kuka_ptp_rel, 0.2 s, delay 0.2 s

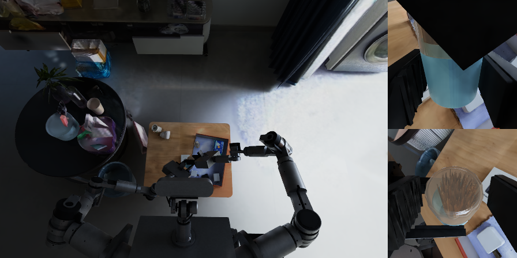R joints 22 68 -37 -59 57 -13 73, 375 -20 171, 11 78 -62, 58 -56 -60, 58. L joints 11 71 1 -74 26 45 -101, 354 -2 141, 55 -53 -64, -61 -78 12, 41. Camera 63 -20 1529, 35 -1 -94, 2 -100 1

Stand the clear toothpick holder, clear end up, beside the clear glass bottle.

R: PTP_REL {A1 -0.01, A2 0.00, A3 -0.04, A4 0.01, A5 -0.06, A6 -0.01, A7 0.04}
R: GRIP(0.0)
L: GRIP(0.0)
